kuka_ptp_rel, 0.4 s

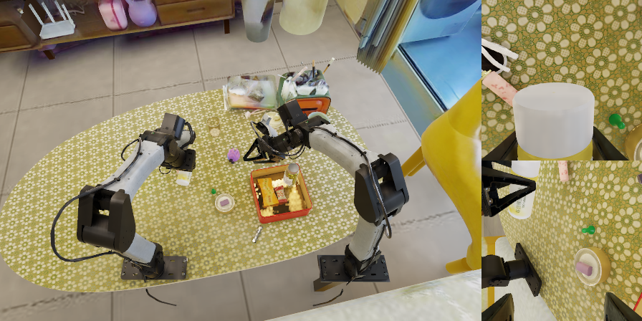R joints 28 106 82 -41 -52 19, 303 3 172, -15 82 -56, 29 -50 -81, 58. L joints -13 88 64 -50 5 -3, 315 220 113, 25 -16 -95, -20 -97 11, 41. Camera -154 30 977, 49 1 -87, 0 -100 -1

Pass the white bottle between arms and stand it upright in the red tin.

R: PTP_REL {A1 0.31, A2 0.93, A3 -0.24, A4 2.37, A5 -1.57, A6 2.96}
R: GRIP(57.3)
L: PTP_REL {A1 -7.12, A2 -2.75, A3 -2.46, A4 5.47, A5 8.29, A6 21.34}
L: GRIP(30.5)
